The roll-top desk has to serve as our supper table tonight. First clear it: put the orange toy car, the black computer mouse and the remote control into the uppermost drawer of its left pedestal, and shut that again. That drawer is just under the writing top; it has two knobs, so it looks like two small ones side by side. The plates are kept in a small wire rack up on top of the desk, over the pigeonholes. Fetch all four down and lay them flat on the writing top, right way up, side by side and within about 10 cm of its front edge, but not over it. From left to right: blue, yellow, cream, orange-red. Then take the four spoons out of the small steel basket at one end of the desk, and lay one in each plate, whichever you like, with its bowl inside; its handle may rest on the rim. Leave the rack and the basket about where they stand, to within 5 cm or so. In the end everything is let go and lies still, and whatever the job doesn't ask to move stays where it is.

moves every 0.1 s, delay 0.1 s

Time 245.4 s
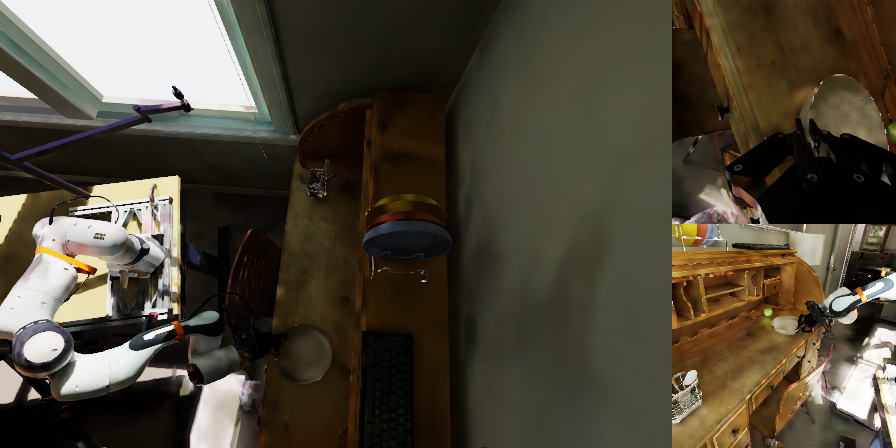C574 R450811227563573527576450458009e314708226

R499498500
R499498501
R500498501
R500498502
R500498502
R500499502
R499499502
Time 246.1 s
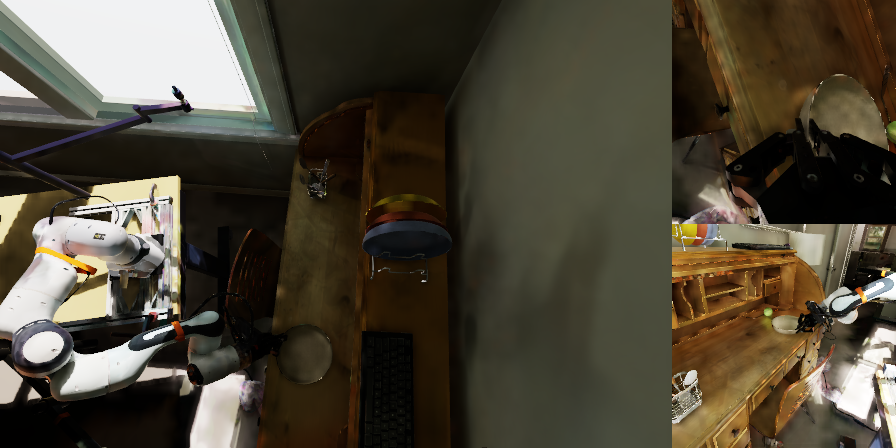C574 R450811227563573527576450458009e314708226

R499500502
R499500502
R498500501500500500521
R498500501500500500521
R499499500500500500521
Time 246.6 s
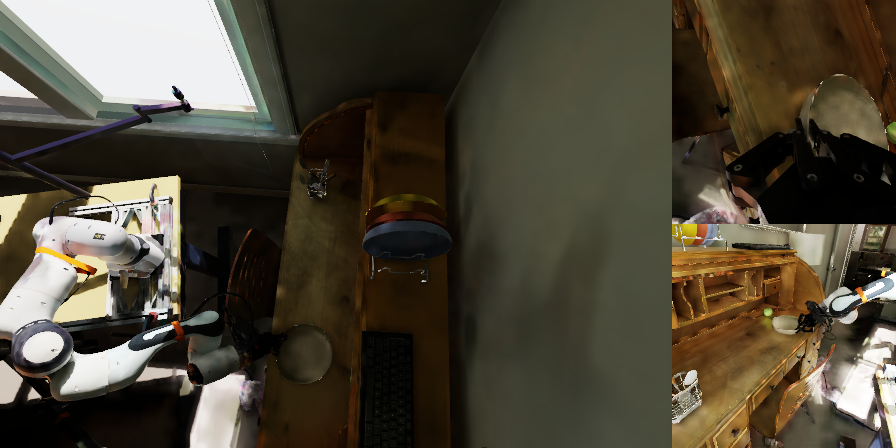C574 R451810227564572527575449458018e313708226

R497503500500500501513
R484488496
R472471491
R465450492500501503500
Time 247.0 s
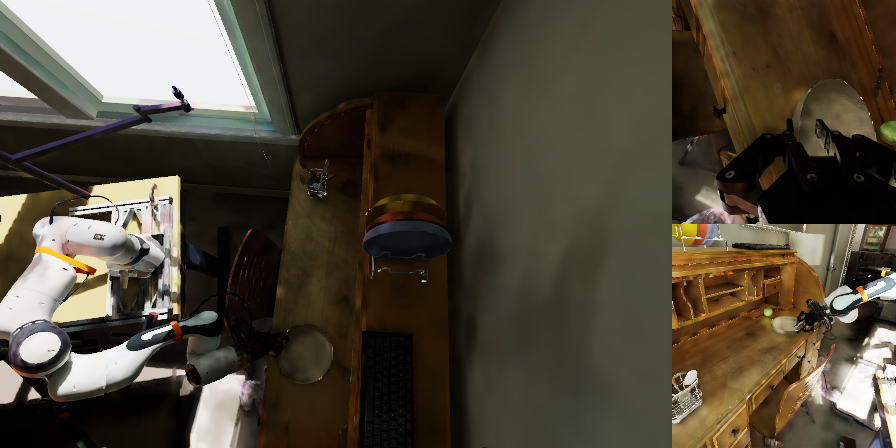C574 R450806226565571527574448457031e309706226

R460437496500502506500
R468432511499505509500
R477433525499508513500
R485435535499510515500
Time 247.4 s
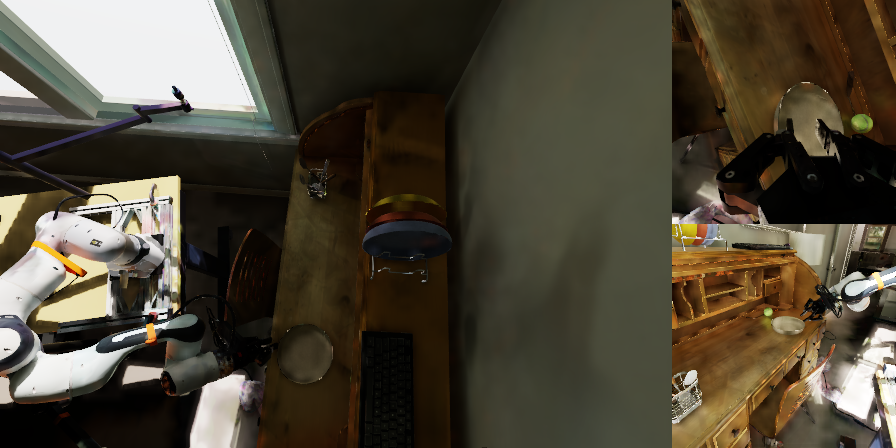C574 R444784225567570524571447453031e299693231

R489437537499511517500
R488438534498512517500
R486440529497513518500
R485441526497514517500
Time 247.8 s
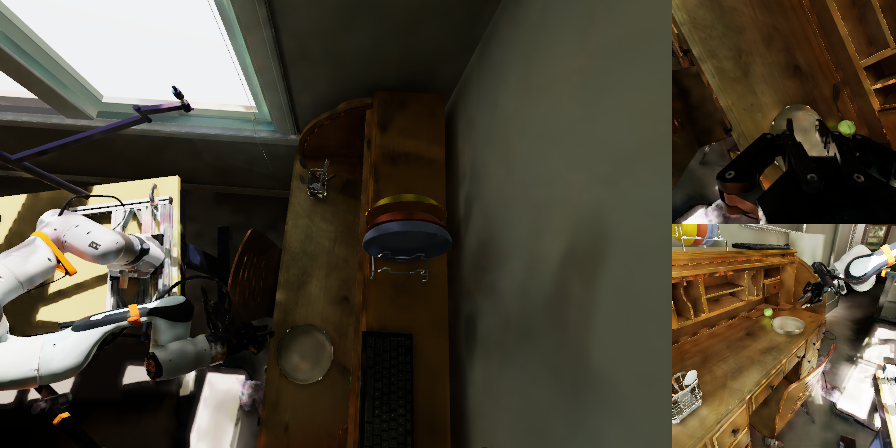C574 R445760237563575519571454446031e298673243

R486442525497515517500
R488442525498516516500e500444572
R491442525498516515500e500454568
R493442525498515514500
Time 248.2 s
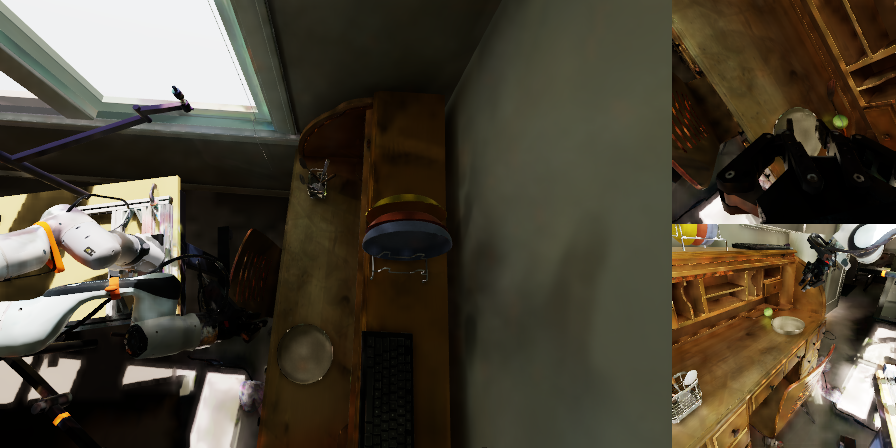C574 R443738247556582510568461438031e296657260

R496440525498515514500
R499435524499515513500
R501430524500515511500
R503428525501515510500
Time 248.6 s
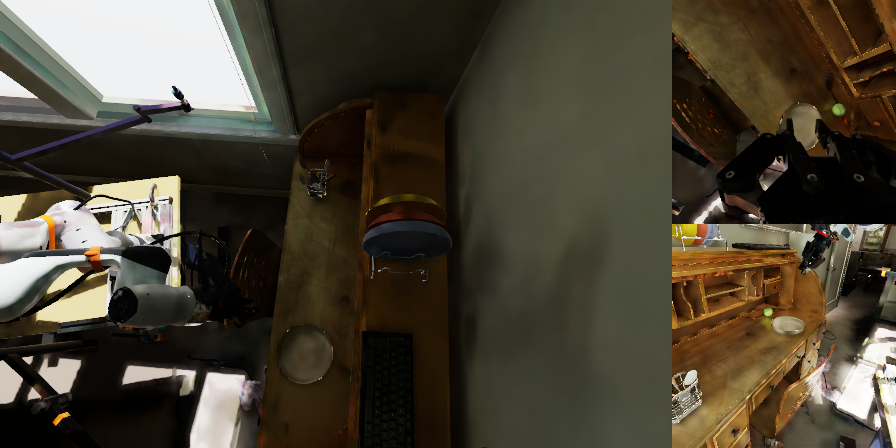C574 R442720255547588501564466430031e294650273

R503427527501515510500e515486533
R504426528501515511500e522485534
R505425529501514511500
R509426530502514510500
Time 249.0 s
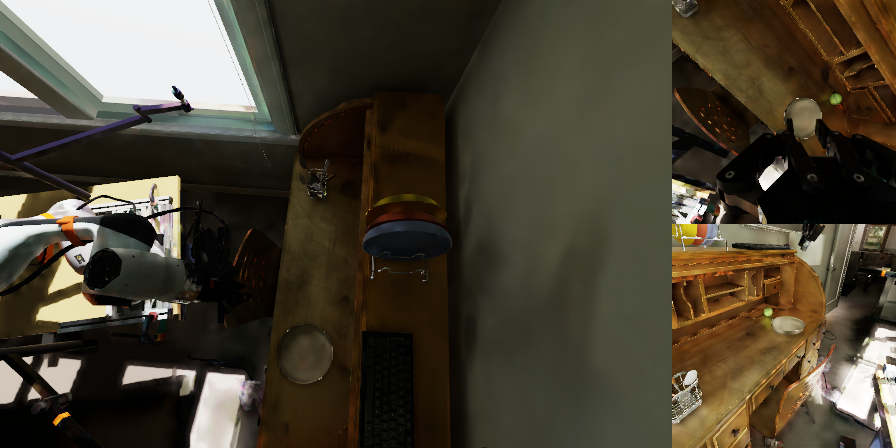C574 R441698264540592495556471422031e296647280

R511425531503514510500
R515425532505513509500
R519424535508512508500
R529427537513511505500
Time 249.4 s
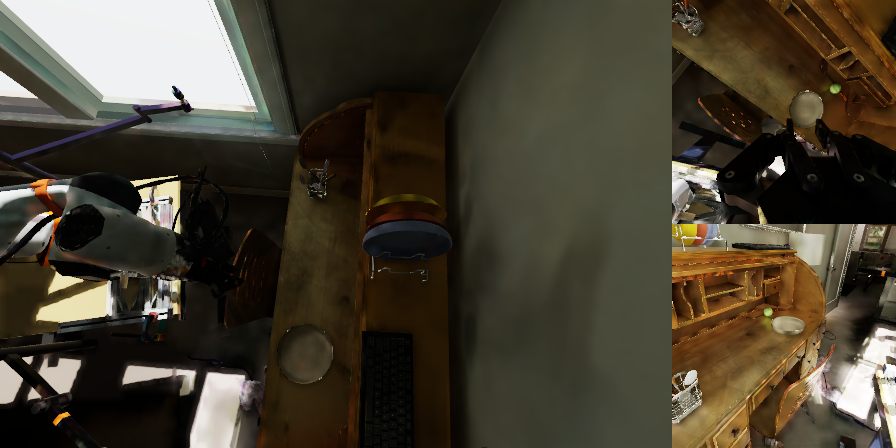C574 R442677271533594494547478415031e305644288

R536429537517510502500
R542443530520507498500
R545455524521504495500
R545471518521500492500
